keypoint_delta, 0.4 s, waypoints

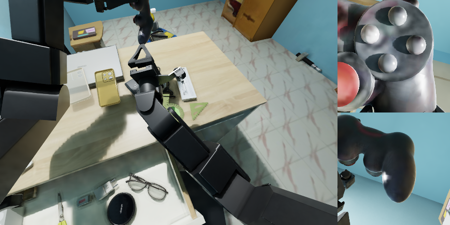R -66 254 345, -11 -20 97, 25 94 23, 71. L -93 124 434, 99 12 7, 10 -96 26, 39. Base. Camera 423, 0 87 50, 100 0 0

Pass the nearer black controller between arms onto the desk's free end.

R501501502498496498502504501 L504499500498527488505467505 B500500500
